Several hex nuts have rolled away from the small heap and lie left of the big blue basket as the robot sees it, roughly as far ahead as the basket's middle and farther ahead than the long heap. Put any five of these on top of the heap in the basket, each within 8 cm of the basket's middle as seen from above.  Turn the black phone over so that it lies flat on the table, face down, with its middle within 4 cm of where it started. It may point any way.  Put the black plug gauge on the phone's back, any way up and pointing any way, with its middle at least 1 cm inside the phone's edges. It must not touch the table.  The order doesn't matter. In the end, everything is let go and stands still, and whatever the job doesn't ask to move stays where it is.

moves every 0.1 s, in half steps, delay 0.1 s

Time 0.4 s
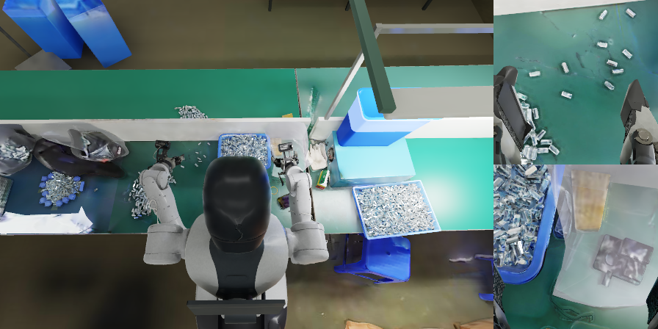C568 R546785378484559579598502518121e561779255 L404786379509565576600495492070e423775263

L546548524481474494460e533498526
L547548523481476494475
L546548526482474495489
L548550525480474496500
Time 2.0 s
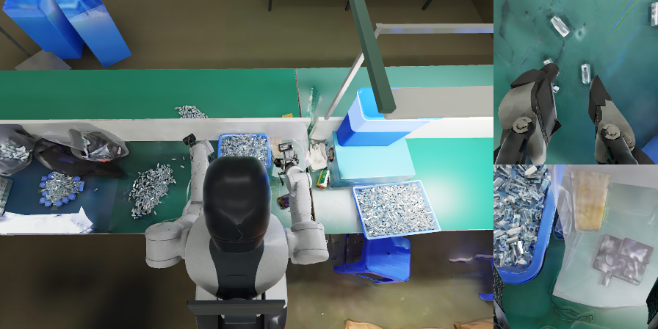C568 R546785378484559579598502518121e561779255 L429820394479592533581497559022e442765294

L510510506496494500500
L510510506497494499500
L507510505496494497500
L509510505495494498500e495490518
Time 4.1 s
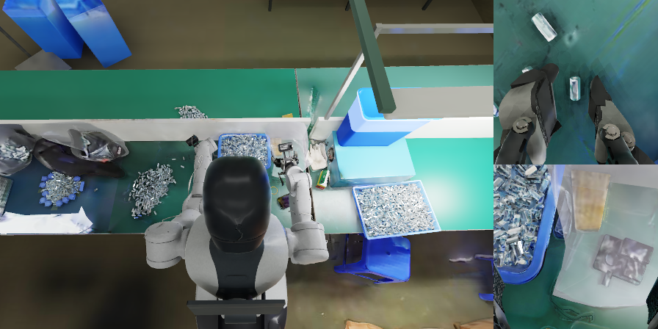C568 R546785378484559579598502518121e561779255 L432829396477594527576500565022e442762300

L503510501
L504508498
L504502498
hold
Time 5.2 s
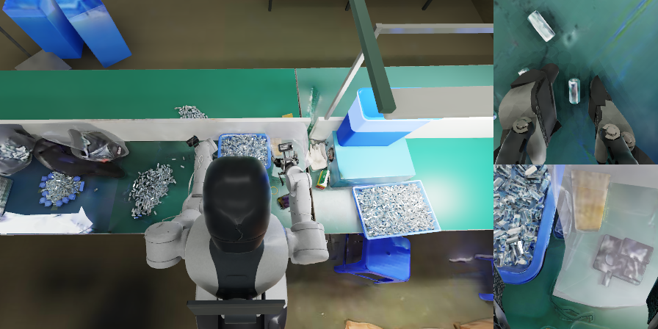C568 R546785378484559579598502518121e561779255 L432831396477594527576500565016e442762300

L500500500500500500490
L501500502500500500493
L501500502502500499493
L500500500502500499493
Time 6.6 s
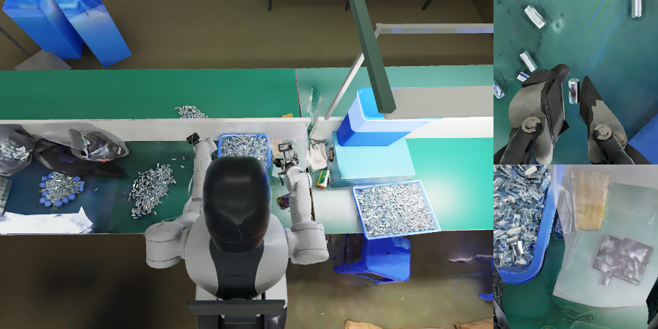C568 R546785378484559579598502518121e561779255 L436819396482592534582495557004e442764295

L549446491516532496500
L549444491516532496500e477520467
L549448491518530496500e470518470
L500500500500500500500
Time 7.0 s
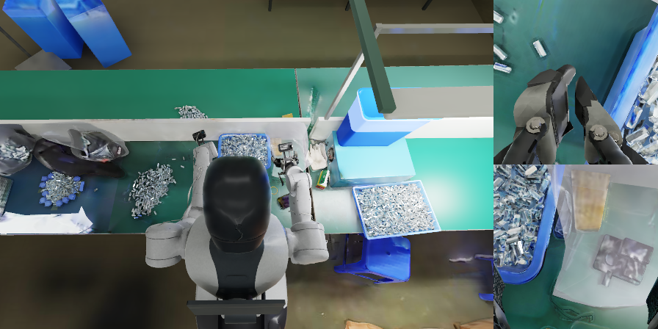C568 R546785378484559579598502518121e561779255 L447807395495588548593486535000e441768288

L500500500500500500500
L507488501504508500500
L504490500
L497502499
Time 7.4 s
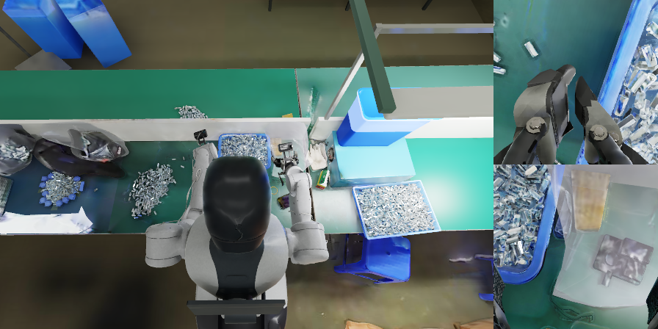C568 R546785378484559579598502518121e561779255 L448805394497587550594485532000e440769287

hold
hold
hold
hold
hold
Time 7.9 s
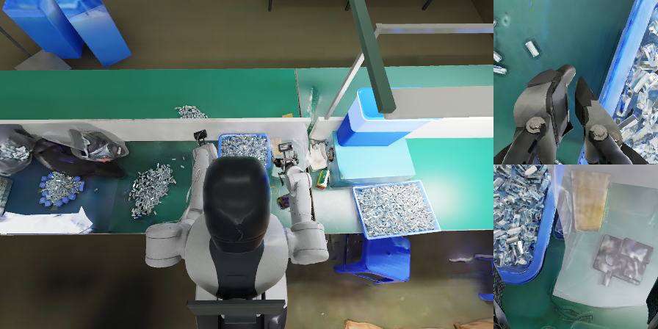C568 R546785378484559579598502518121e561779255 L448805394497587550594485532000e439769287

hold
L490514503495492498528
L482526504490484498528
L470542506483476497520
L468546507482472495500
L479530506487482497500
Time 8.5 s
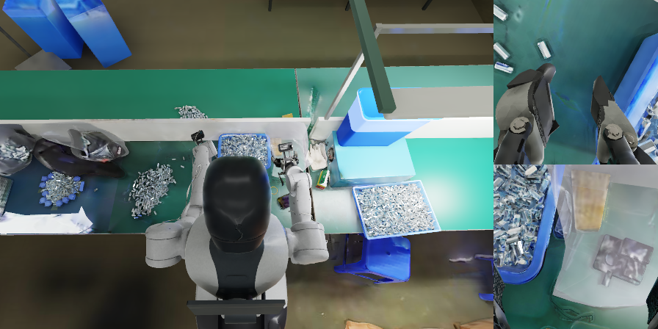C568 R546785378484559579598502518121e561779255 L443812395492591542588487545027e440767291

L485524505490486498500e487488524
L484526504489484496500e486488527
L478526504490486498500
L485520505493488499500
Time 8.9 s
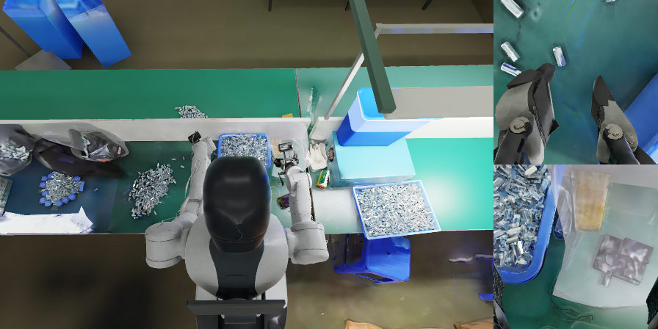C568 R546785378484559579598502518121e561779255 L439818396489594533582490556027e438765296

L490512503495492498500
L492510502495494498500
L492510502496492500500
L490512503496492500500
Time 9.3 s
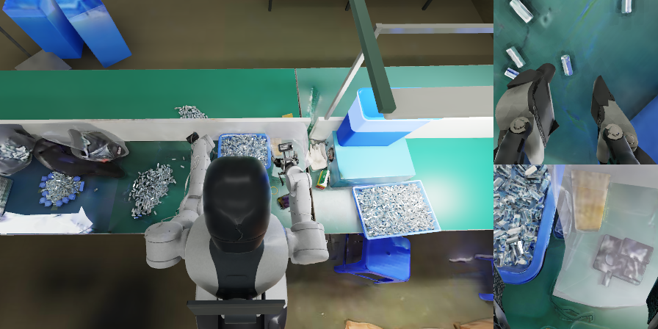C568 R546785378484559579598502518121e561779255 L437821397488595529578491562027e438763299

L492512502495494498500
L492512502495494498500
L492508502497494499500
L496504502
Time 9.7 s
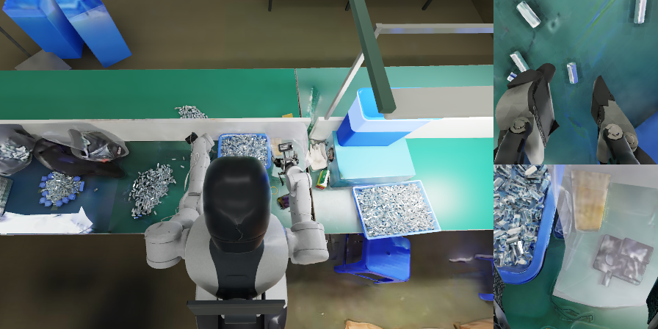C568 R546785378484559579598502518121e561779255 L435823397487596525575493565027e438761302

hold
hold
hold
L502512499499500498496
L502522499
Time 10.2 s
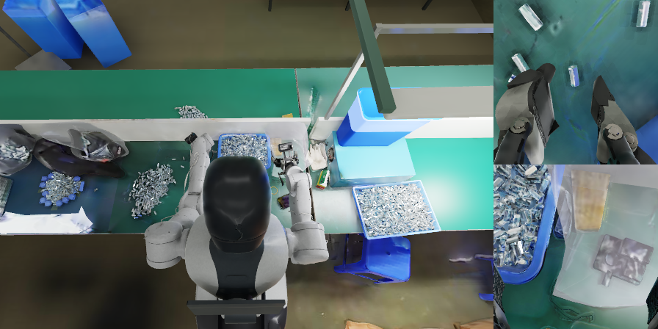C568 R546785378484559579598502518121e561779255 L434824397487596525575493566027e438761302

L503524496
L505518497
L506516499
L504516500
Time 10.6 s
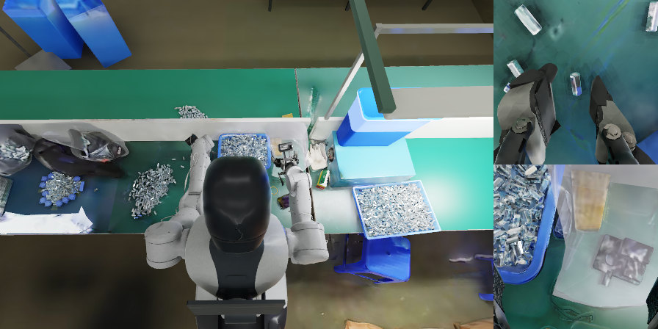C568 R546785378484559579598502518121e561779255 L434828397487596525575493566024e438761302

L504510500
L504510498
L504510500
L504508498
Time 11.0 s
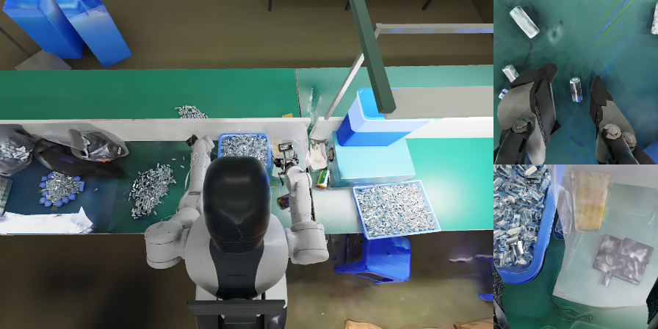C568 R546785378484559579598502518121e561779255 L434830397487596525575493566024e438760302

L504504498
L504504498
L504504498
L505504497
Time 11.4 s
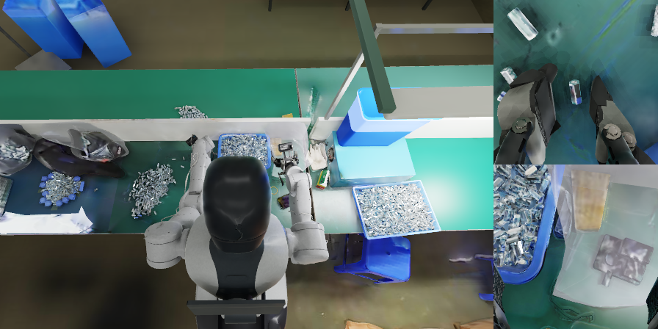C568 R546785378484559579598502518121e561779255 L434830398487596525575493566024e438760303

L504504496
L504504496
L504504496
L504502496
L504502496
L504504498
L504504498
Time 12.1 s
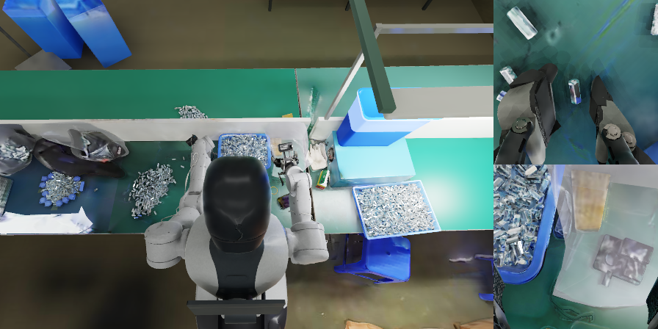C568 R546785378484559579598502518121e561779255 L435830398487596525575493566024e439760303

L503502496
L503502496
L503504496
L503504496500500500476
L501502497500500500476
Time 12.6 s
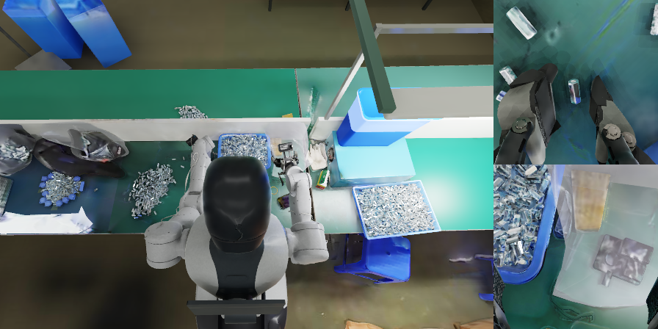C568 R546785378484559579598502518121e561779255 L435830397487596525575493566018e439760303

L502502499499500498489
L502500499499500498494
L502500499500500500494
L500500500500500500494
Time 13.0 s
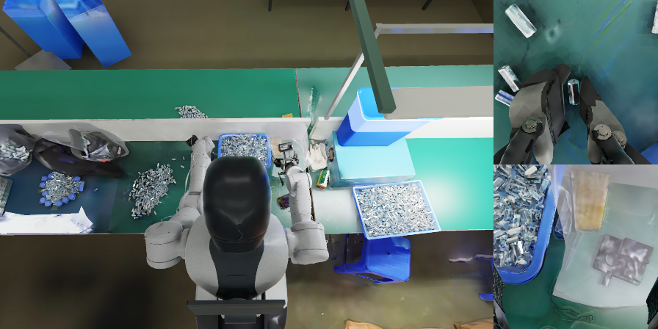C568 R546785378484559579598502518121e561779255 L435831397488596525574492566007e439761302

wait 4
L502482499
L502462499
L510444502508510503494
L521438501513520505494
L533442495515528504494
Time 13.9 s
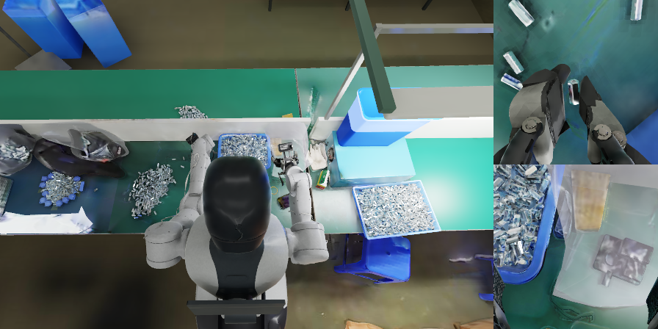C568 R546785378484559579598502518121e561779255 L437822397489595528578491562007e439762300

L535444494518530505494
L537446493518530505494
L538446492518532505494
L540448491518532505494
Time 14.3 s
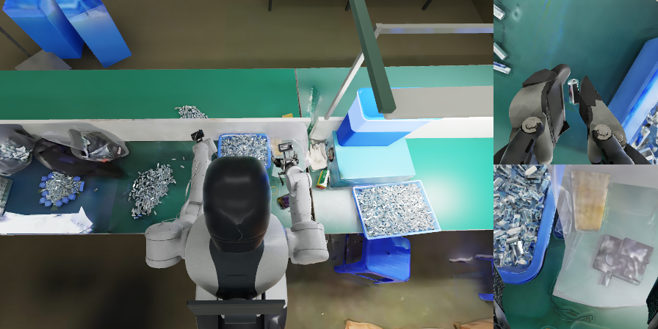C568 R546785378484559579598502518121e561779255 L445810396494591541590487542007e438767292

L540452491518532505494
L545458491518532505494
L545462491518530505494
L555466489511532504494e480506492
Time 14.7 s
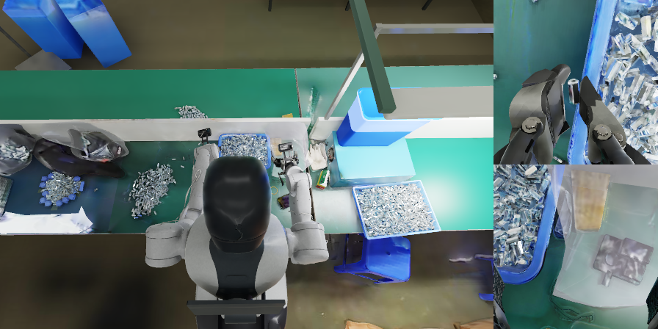C568 R546785378484559579598502518121e561779255 L454801394503585553597486518007e437770287

L561468488504534504494e483500506
L535478494503522505494
L540484496502522504494
L559488489500530504494
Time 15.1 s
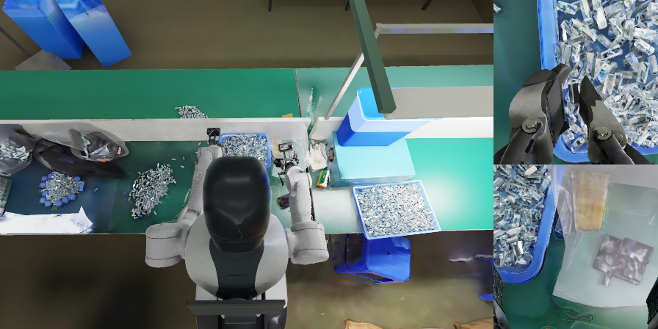C568 R546785378484559579598502518121e561779255 L465796392512583555599488497007e435770287

L546490493501520502494
L545494491501520502494
L553496489500526504494
L551494490500524504494
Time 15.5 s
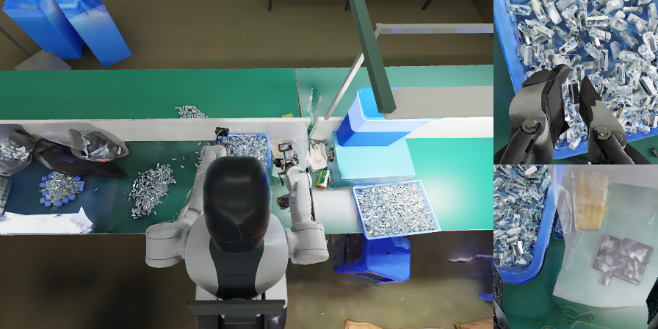C568 R546785378484559579598502518121e561779255 L475795390519583552597490480007e435769288

L539502494501520502494
L533508495499520503494e487494513
L526510494499518503494e483494515
L517506498499514503494
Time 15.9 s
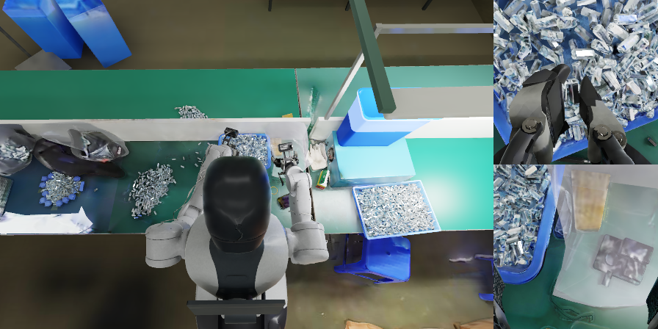C568 R546785378484559579598502518121e561779255 L483795388526584548593491465007e435768290

L511506499498508501494
L504508500500506500494
L502512499500508500494
L499516498498508501494
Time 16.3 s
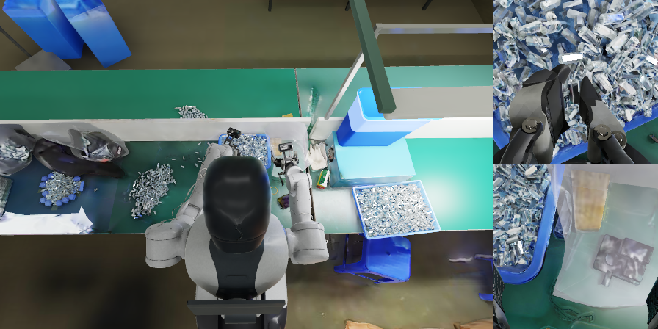C568 R546785378484559579598502518121e561779255 L485797388529584546591492459007e433768292

L500516500496506502494e478496511
L498512501499504503494e478494513
L496504502
hold
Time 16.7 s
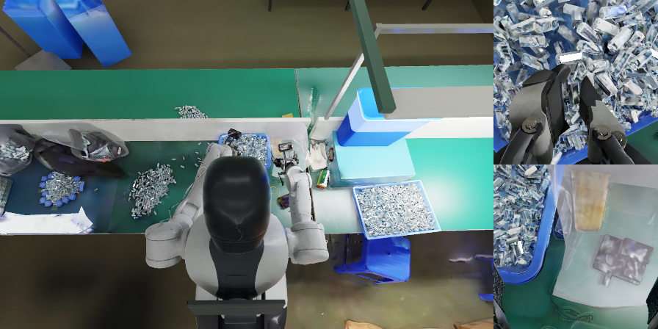C568 R546785378484559579598502518121e561779255 L485800388530585544589492455007e430767293

hold
hold
L501498502500500500528
L501498502500500500528
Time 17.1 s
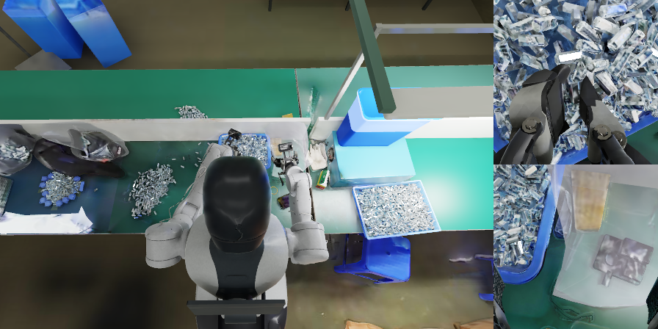C568 R546785378484559579598502518121e561779255 L485800388530585544589492455010e430767293

L500500500500500500521
L500502500500500500505
hold
hold
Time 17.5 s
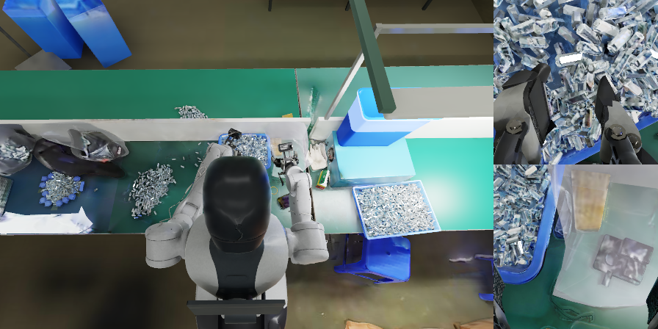C568 R546785378484559579598502518121e561779255 L485800388530585544589492455033e430767293

hold
L497484499503498496500
L497466499504496496500
L468470507506492495500
L440482514506490495500
L436492514504490496500e456502493
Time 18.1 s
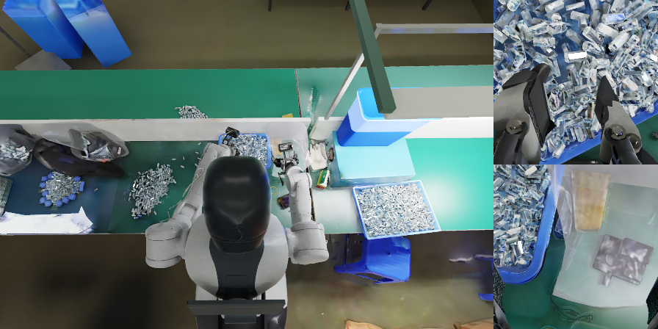C568 R546785378484559579598502518121e561779255 L482795389531582548590491458034e428767292

L440496514504492496500e454500494
L431502514504492498500
L425506515502490499500
L455502509502494499500
